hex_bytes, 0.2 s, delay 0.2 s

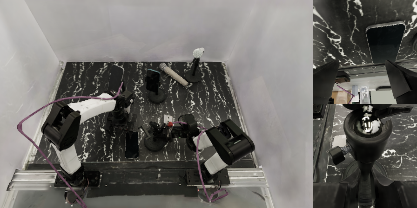R 11 861 367, -98 20 8, 9 4 100, 16. L -162 878 380, 4 99 -9, 99 -5 -11, 90. Camera 939, 2 84 54, 100 -2 0

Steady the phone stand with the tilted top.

8168028078028117E4FFF7E183B7FB7B57DA74F003
